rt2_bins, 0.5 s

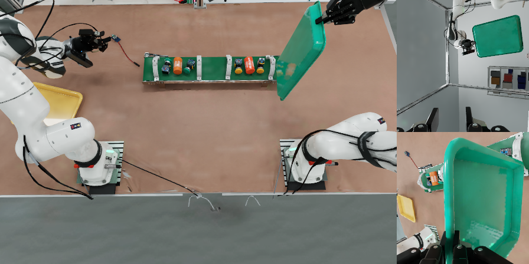R 371 -408 495, 0 66 -75, -22 -73 -65, 10. L 505 437 290, 0 -93 37, 1 -37 -93, 36. Camera -178 14 1068, 27 0 -96, -1 -100 -1

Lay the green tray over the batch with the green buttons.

0 140 170 129 158 122 129 255 128 128 128 128 128 128 152
